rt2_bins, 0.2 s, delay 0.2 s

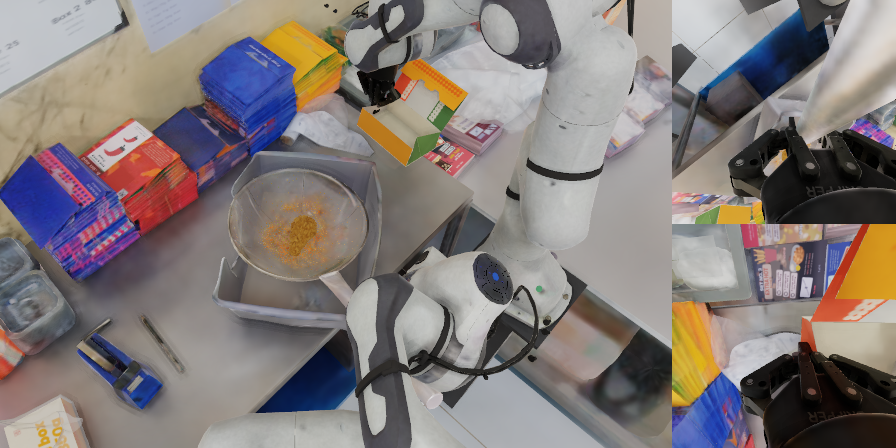R 471 -398 122, 1 7 -100, -100 8 -1, 2. L 107 59 196, 45 16 -88, 48 79 39, 31. Camera -115 354 1098, 37 -38 -85, -72 -69 0

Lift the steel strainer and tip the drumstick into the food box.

0 121 130 144 128 129 111 254 139 136 148 128 128 123 255
